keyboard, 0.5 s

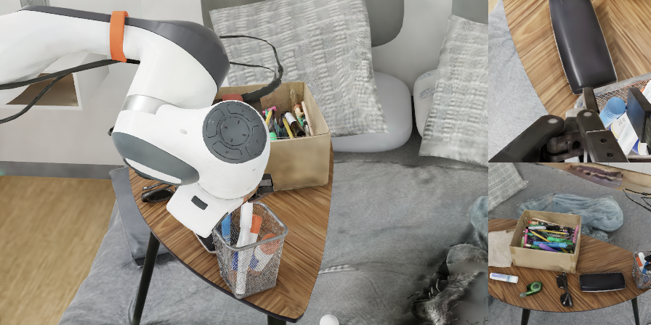R -36 679 1010, -7 73 68, 99 -5 16, 28. Camera 820, 0 52 86, 100 1 0

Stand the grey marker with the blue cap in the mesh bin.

> d4 r78 s31 k1 l6
